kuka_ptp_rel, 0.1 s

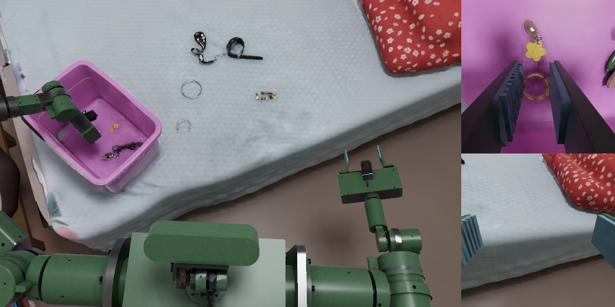R joints 76 -66 -78 -137 17 54 -6, 396 -409 158, 94 -2 -33, 9 -95 31, 86. L joints -19 42 43 -110 -94 59 -12, 462 424 47, 0 -1 -100, -69 -72 1, 20. Camera -42 -31 1237, 36 0 -93, 4 -100 2

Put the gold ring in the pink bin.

L: PTP_REL {A1 0.77, A2 0.09, A3 0.17, A4 0.34, A5 0.65, A6 -0.82, A7 0.02}
L: GRIP(0.0)
